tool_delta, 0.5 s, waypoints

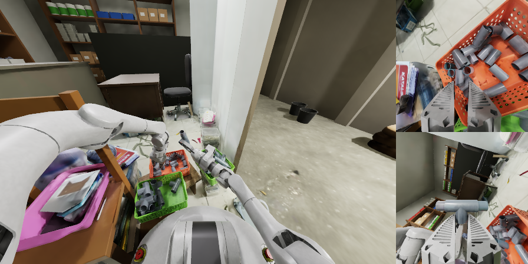R -99 474 591, -71 -9 70, 18 93 31, 35. L -302 668 574, -31 92 23, 91 36 -23, 42. Base. Camera 759, 0 55 84, 100 0 0

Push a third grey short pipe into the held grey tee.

R500500500500500500465 L502495511488502499501 B500500500
